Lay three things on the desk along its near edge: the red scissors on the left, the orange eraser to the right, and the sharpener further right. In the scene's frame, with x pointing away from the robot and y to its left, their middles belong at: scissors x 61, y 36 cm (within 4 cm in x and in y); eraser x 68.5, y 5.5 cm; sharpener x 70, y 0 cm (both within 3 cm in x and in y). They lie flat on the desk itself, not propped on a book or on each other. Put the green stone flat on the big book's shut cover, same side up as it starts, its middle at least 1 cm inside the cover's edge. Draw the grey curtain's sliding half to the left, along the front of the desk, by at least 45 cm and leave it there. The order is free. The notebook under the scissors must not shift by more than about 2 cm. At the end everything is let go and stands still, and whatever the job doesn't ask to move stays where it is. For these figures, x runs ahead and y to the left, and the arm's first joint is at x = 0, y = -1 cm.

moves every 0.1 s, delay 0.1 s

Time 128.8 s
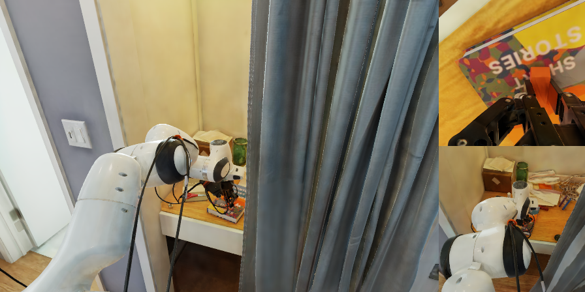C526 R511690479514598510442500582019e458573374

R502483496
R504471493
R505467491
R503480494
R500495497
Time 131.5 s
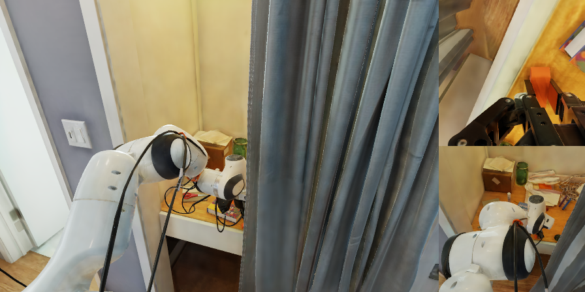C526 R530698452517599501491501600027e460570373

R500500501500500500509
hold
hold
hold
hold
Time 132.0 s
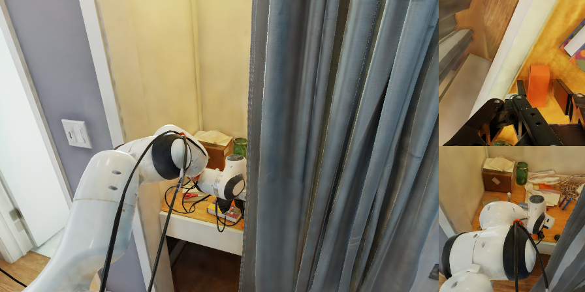C526 R530698453517599501491501600036e460569372

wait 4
R499488500
R498476500
R503465497500501500540
R509464493500503499540
R523477489499513495540
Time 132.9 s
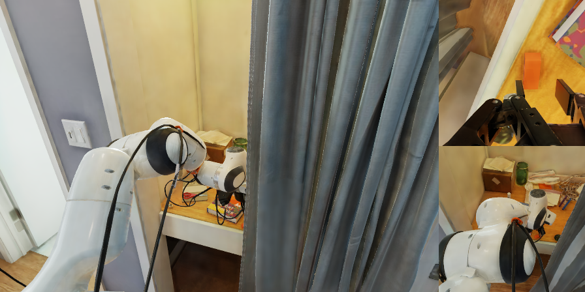C526 R532686453518598501493500600049e458566371

R529487487497523491532
R537497487496526489523
R541500488497526489514
R542500488498522491500
R535499490498518493500
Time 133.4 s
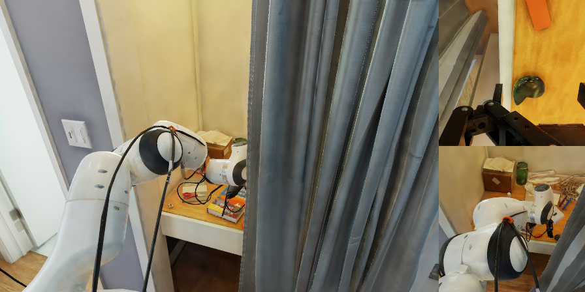C526 R549683446531594488533501594081e457570373

R516499496499510496500
R504499499499503499500
hold
hold
hold
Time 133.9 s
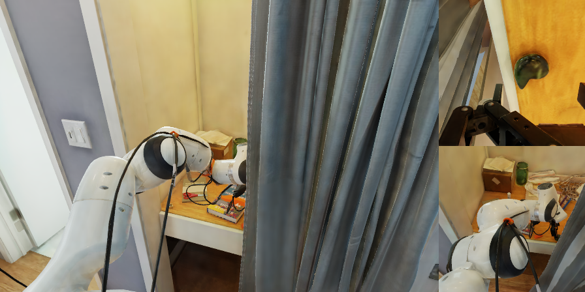C526 R556682445533593483545500589081e459575375

hold
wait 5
R505512498
R509524495500499500500
R514533494
R513533496501498499500
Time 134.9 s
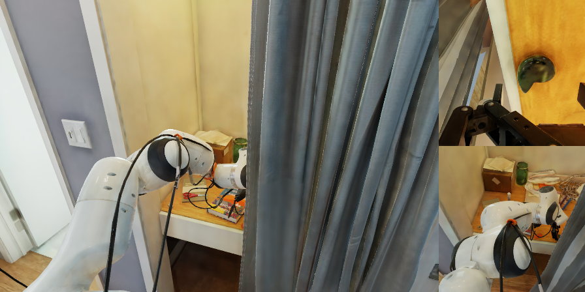C526 R559691442533593483545501590081e461578376

R509522499
R506515500
R504508501
R503506501
R502504500500499500460
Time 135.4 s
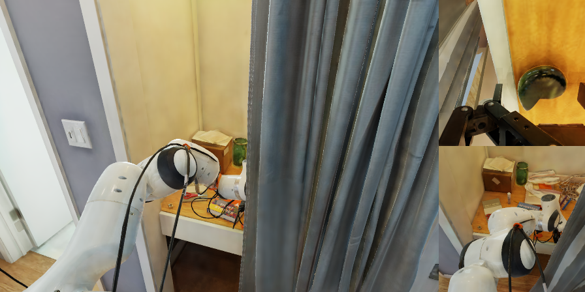C526 R562698442534593484544500590081e464583377

R501502501500499500460
R501501501500500500460
R501501501500500500460
R501501501500500500460
R500501501500500500460
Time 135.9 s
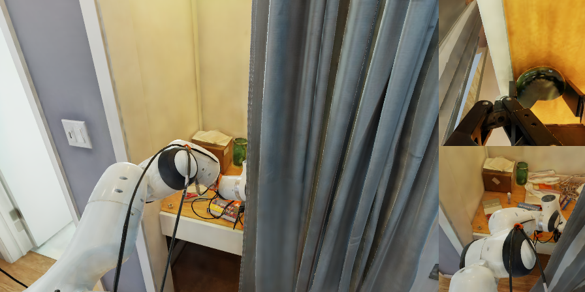C526 R562698442534593484543500590054e464584377

R500501500500500500460
R500501500500500500460
R499495501
R498488502
R495476504
R494467504
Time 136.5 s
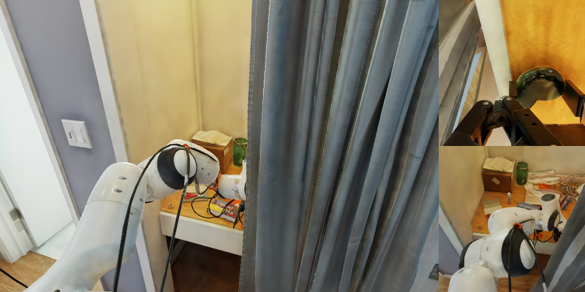C526 R561696443534593484543500590054e463583377

R493466503
R494469502
R497483501
R499494499
R501501498
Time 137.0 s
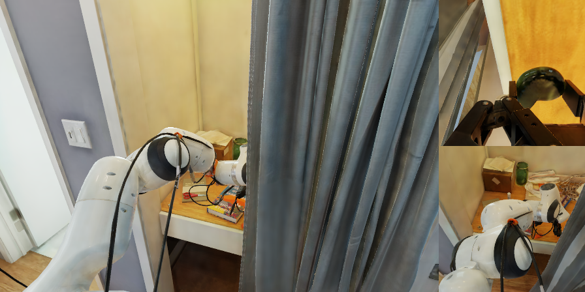C526 R559683444534593484543500590054e461576375

hold
R501497501
R500497500
R500498500
hold
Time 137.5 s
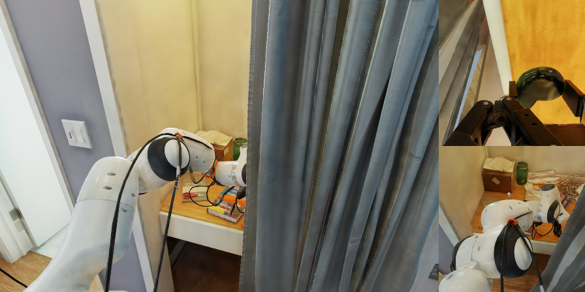C526 R559683444534593484543500590054e460575375

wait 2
R489499509500491500490
R478499519500482500490
R464498530500474500490
R460498533500469500490
R459498536501467500490
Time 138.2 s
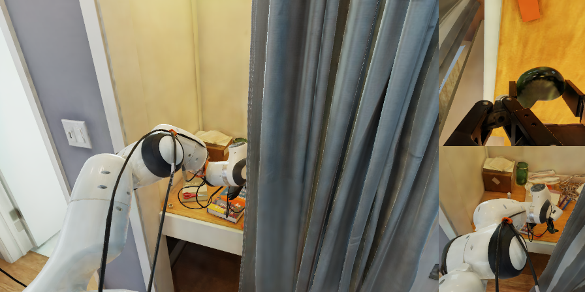C526 R545682456538593496507501600054e456571374

R460498534501467500490
R460498535500467500490
R459498536500467501490
R460499536500467501490
R462500535501467501490
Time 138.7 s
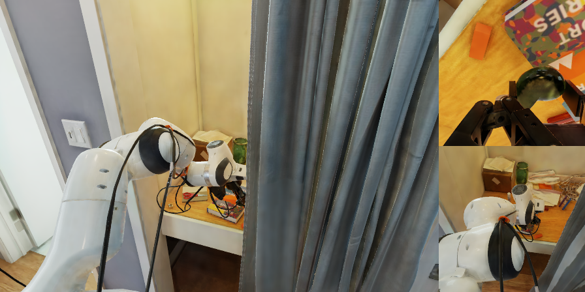C526 R524681473533593517452501588054e454566372

R471509530501474501490
R480517525501480501490
R494521516500490500490
R499520510
R502512504
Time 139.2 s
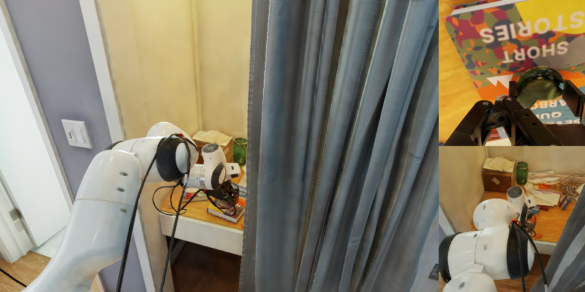C526 R512688485524593528424500565054e459570373

R501508502
R501504501500500500517
R501503501500500500517
R501501501500500500517
R501501500500500500510
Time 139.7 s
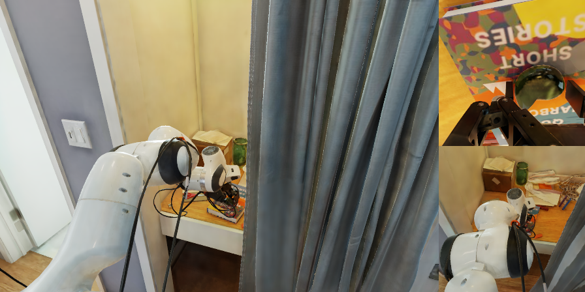C526 R512690486524593528424500565064e459573374

R501502500
hold
hold
hold
hold
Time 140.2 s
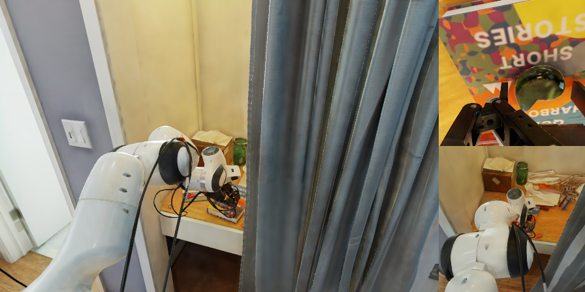C526 R512690486524593528424500565070e459571373

hold
R498486497
R495472495
R486464493500497500472
R479468493500494500472
R474484495501482500475
R472493497501471500485
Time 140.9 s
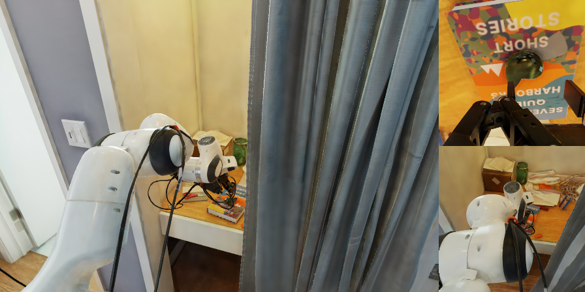C526 R506677485522593530418500558052e458563369

R469500498502468501494
R466502500502468501500
R459504501502467501500
R461504501502467501500
R464503500501468501500
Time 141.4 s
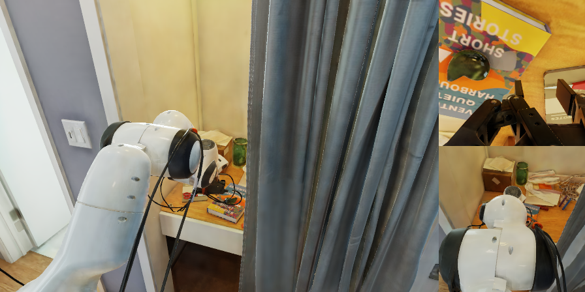C526 R488678484500592539400499501041e467558364

R462503501501468502500
R460504502501467501500
R462504502502467501500
R463504501501468501500
R463503502501468502500
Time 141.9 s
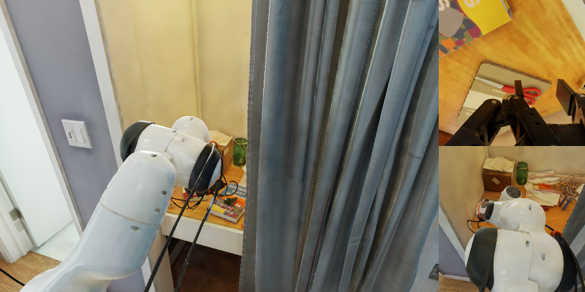C526 R465680484473591532422499438041e478563363

R463503502501468501500
R463504502501468501500
R464504501501469500500
R466503502501470501500
R481501502500484500500
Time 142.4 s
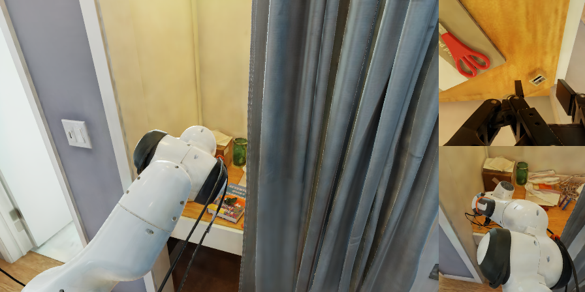C526 R448682483459590515465500406041e481571366

R496501502499496500500
R503500499
R501500498
hold
hold
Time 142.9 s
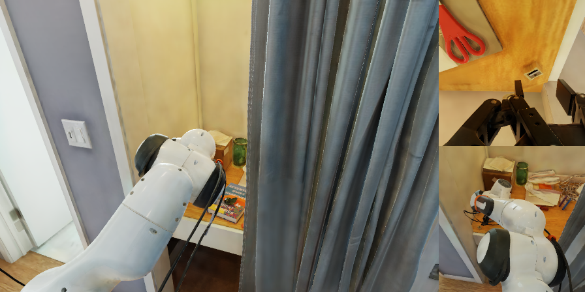C526 R445682484458590511474499404041e480575369

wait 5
R494511501
R488522503
R484531505
R485532507
R490521505
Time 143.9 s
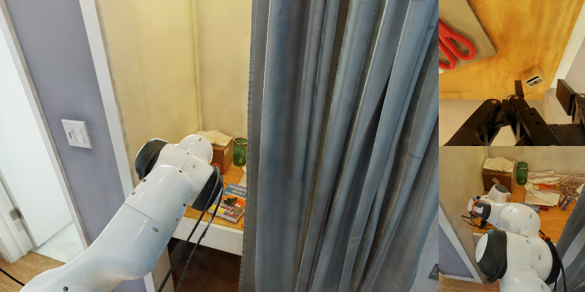C526 R439693484457590510474499404041e478579371

R494513505
R497508503
R498507503
R499505502501501500460
R500502502501501500460
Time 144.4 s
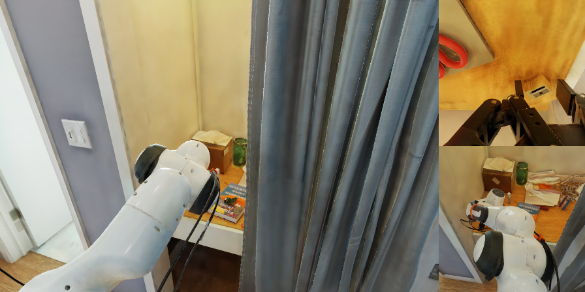C526 R437697485457590511473499404040e476583373

R500501501500500500462
R500500500500500500472
R500500500500500500472
R500501501500500500472
R502495500
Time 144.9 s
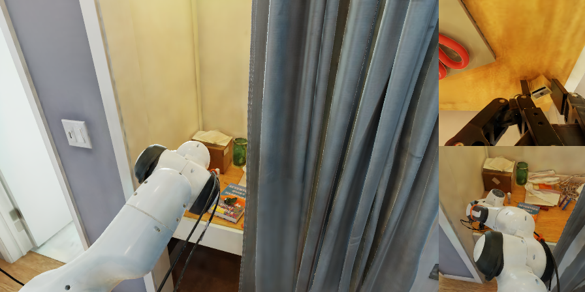C526 R437697485458590511473499404029e476583373

R503488500
R505476498
R506469495
R507468494
R506471495
R502485497
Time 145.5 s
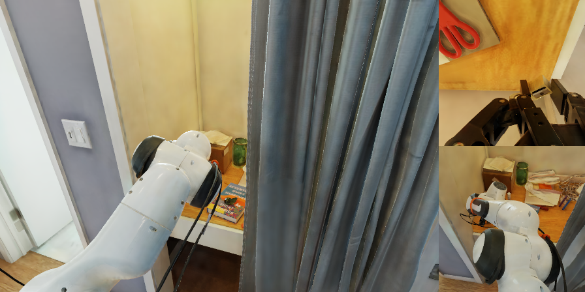C526 R440684485458590511473500404029e478576370

R500496498
R499503499
hold
hold
hold
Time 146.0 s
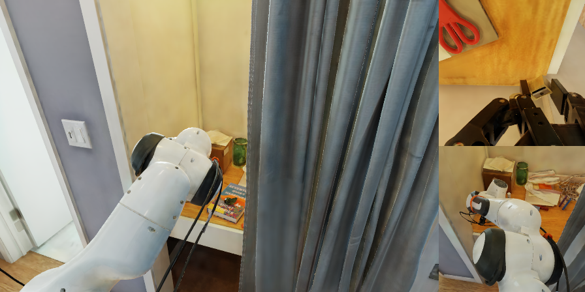C526 R441682484458590511473499404029e478573368

hold
R513500498500508500490
R527500495500517500490
R544501489501525499490
R549500487501530500490
R550501487500532499490
R549501487500532499490
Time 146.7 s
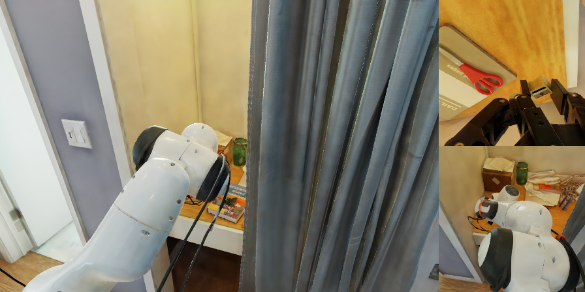C526 R463682481467590529432499427029e482565362

R547501487500532499490
R547501485500532500490
R546502484500532499490
R545501485500532499490
R545501483500531499490
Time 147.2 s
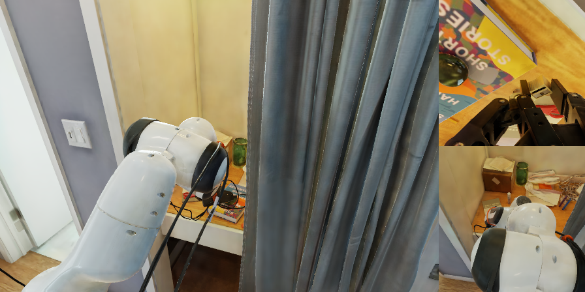C526 R487683475487590542404499474029e480557358

R548501481500530499490
R553502475500531499490
R551502473499531499490
R548502472499532499490
R547501472500532499490
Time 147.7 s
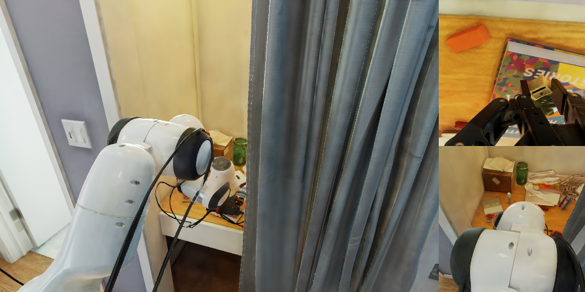C526 R514684464513590541405499532029e471554359

R545501470500532499490
R546503468499532499490
R543507473499532499490
R540511478499532499490
R531520487499519499490
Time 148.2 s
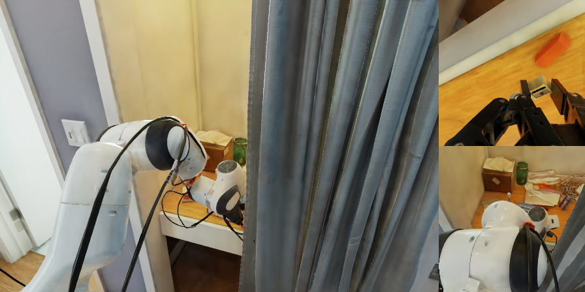C526 R538686449534590526441499581029e461557365

R523525495499507499490
R514523499
R510516501
R500509504
R499507502
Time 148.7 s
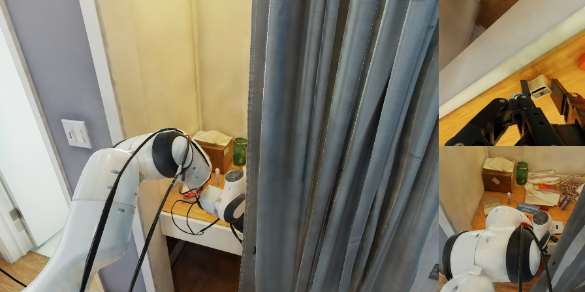C526 R547696446538590521451501587029e461567371

R501504501501500500517
R502502501501500500517
R501500501500500500517
R500500501500500500510
hold
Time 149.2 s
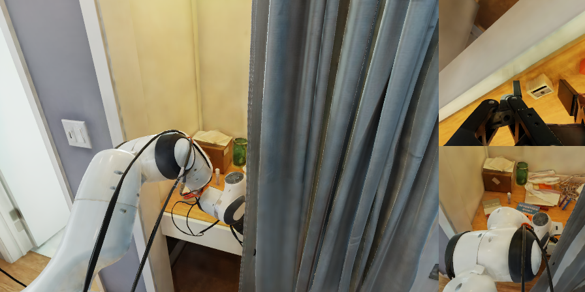C526 R547697446538590521451500587045e462568371

hold
hold
R497485499
R493471497
R483461501500495500491
R477464505499491500491
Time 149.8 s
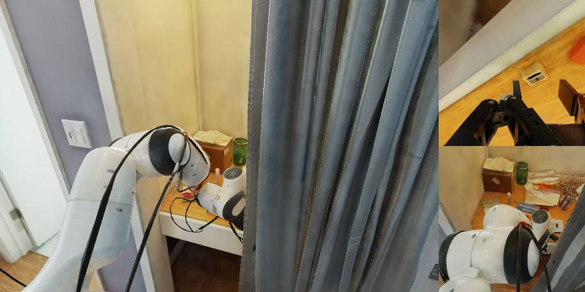C526 R545690447538590522450500586044e461563369

R473478514499480500493
R470488521499470499500
R469494528501467500500
R469497528501467500500
R464498533500467500500
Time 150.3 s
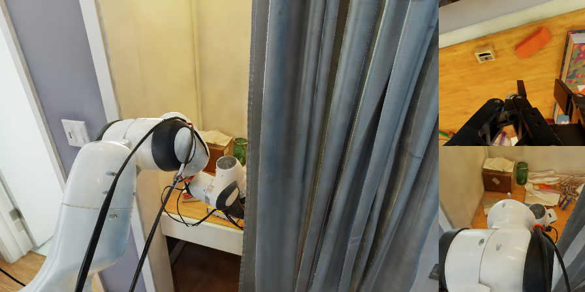C526 R527681458523590537413502549036e467554360

R462496535501467499500
R460497536500468500500
R460499537500468500500
R465499534500469500500
R469499530500470500500
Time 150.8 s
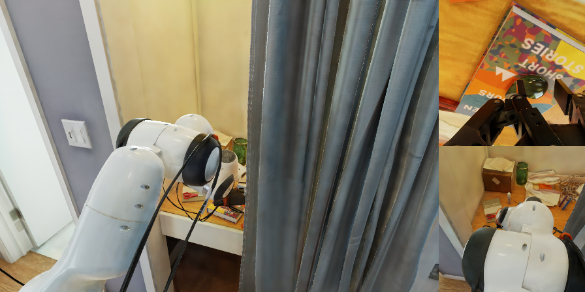C526 R506680476499590544401504490036e479558358

R472499526500468500500
R472499527500467500500
R470499529500467500500
R469499530500467499500
R467499532500467499500
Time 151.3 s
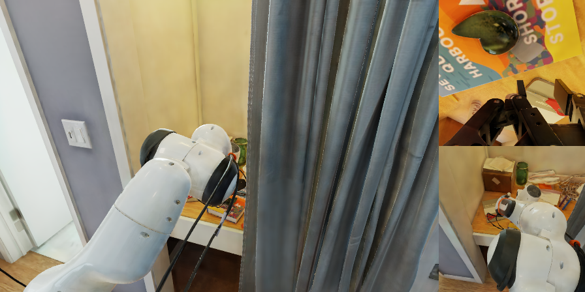C526 R492680488477590538421505439036e486569362

R468499531499467499500
R471500530499470500500
R473499529499472500500
R486499517500485499500
R497499507500496499500
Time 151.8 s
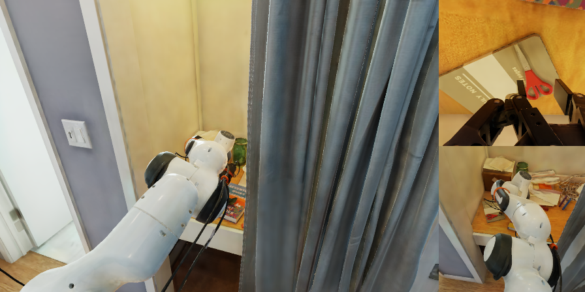C526 R475680501462590520463506407036e481589373

R503498499
R504498497
hold
R499499500
hold
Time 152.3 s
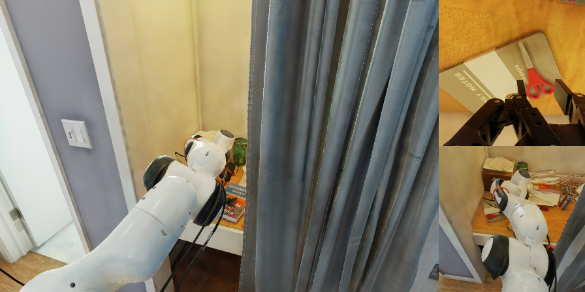C526 R475680502462590520465506407036e479593374

hold
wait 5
R495511503
R490522506
R486531510
R488532511
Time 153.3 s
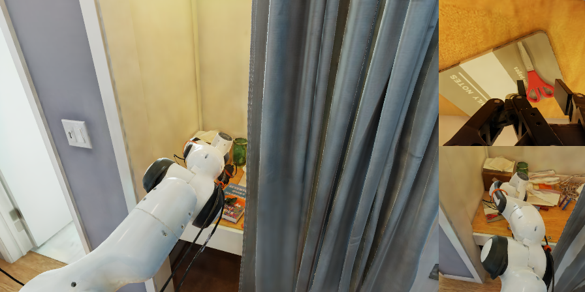C526 R472686503462590520465506407036e478596375

R492521508
R496513505
R498506502
R499505501
R499505501
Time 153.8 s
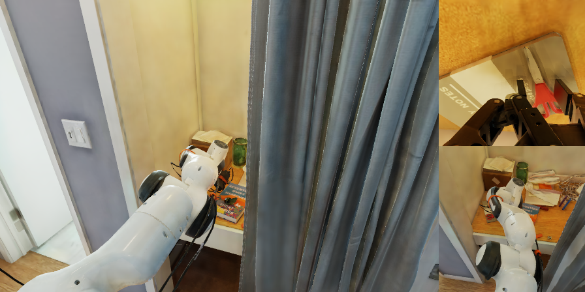C526 R469694506462590520464506407036e473606378

R500504501e495509502
R500503501500499500464
R500503500499499500464
R500503500500500500467
R500500500500500500477
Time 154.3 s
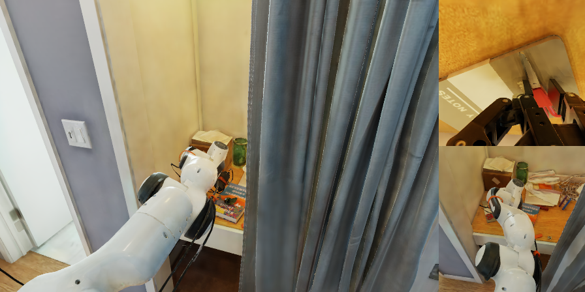C526 R469696506462590520465506407018e472607378

R500500500500500500487
R500500500500500500488
R500500500500500500488
R500494500500500500488
R500487500
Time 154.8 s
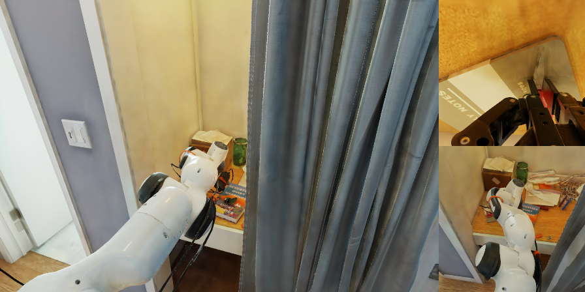C526 R469696506462590520464506407012e473606378

R500477500
R500471499
R499470498
R499472498
R499485499
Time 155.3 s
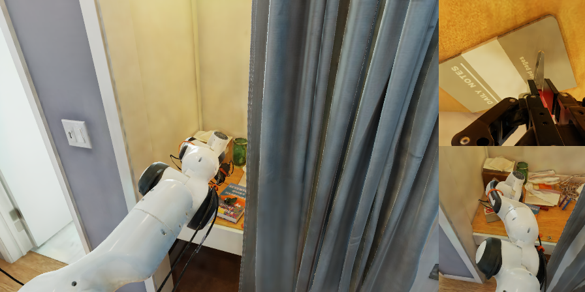C526 R469682506463591520464506407012e475598377

R499497499
R499504500
hold
hold
hold
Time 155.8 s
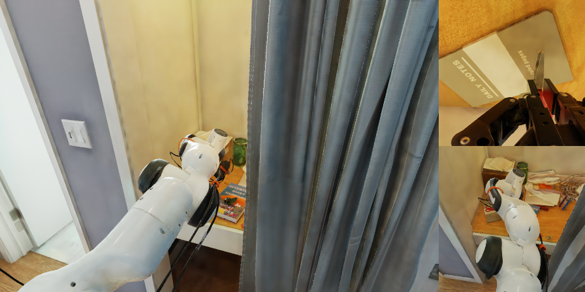C526 R469680506462591520464506407012e475596376

hold
hold
hold
hold
hold
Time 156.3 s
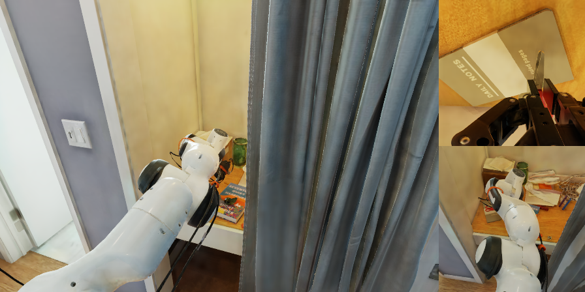C526 R469680506462590520464506407012e475594376

R494501488500498499490
R488501475500496498490
R480501458499495497490
R476501450499493496490
R478509455499493496490
R481516464500495496490
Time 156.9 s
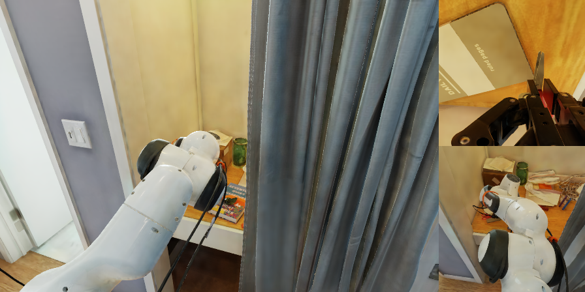C526 R459682487465593514475505403012e480578370

R492525481
R497531492
R501526500
R500518502
R499507501
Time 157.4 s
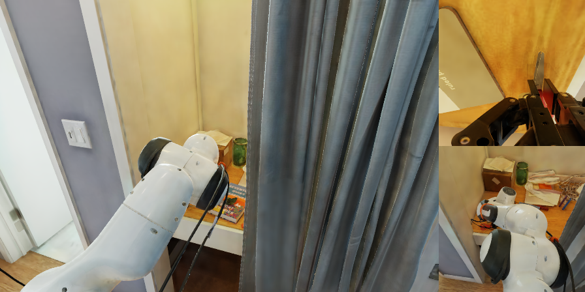C526 R457694482466593514477506403012e481576368

R500505500
R500504500500500500514
R500502500500500500512
R500500500500500500512
hold
